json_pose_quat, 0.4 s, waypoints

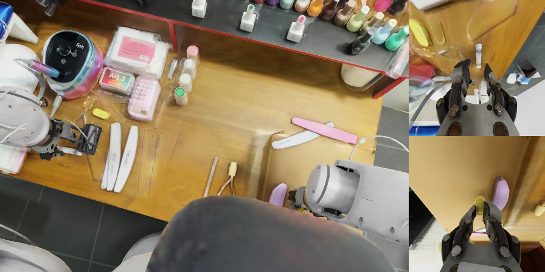R 288 -167 51, -6 0 -100, -2 100 0, 14. L 243 447 53, 0 0 -100, -99 -12 0, 28. Camera 169 43 931, 23 8 -97, 31 -95 0
{"right": {"position": [0.288, -0.167, 0.051], "rotation": [0.031, 0.009, -0.999, 0.000], "gripper": 0.014}, "left": {"position": [0.243, 0.447, 0.053], "rotation": [0.002, -0.748, 0.664, 0.001], "gripper": 0.028}}

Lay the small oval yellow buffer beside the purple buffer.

{"right": {"position": [0.289, -0.167, 0.021], "gripper": 0.000}, "left": {"position": [0.241, 0.445, 0.021], "rotation": [0.000, -0.747, 0.665, 0.001], "gripper": 0.027}}
